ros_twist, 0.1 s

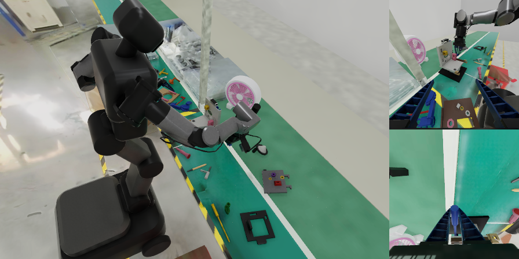R 433 -193 56, -2 26 -97, -100 -8 0, 19. L 221 165 196, 55 -79 -27, -82 -58 2, 101. Camera -130 -892 1081, 31 62 -73, 90 -43 1

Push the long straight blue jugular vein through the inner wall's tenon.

right_twist: {linear: {x: -0.004, y: 0.018, z: 0.006}, angular: {x: 0.00, y: 0.00, z: 0.00}}
right_gripper: {position: 0.000}
left_twist: {linear: {x: 0.000, y: 0.000, z: 0.000}, angular: {x: 0.00, y: 0.00, z: 0.00}}
left_gripper: {position: 0.101}
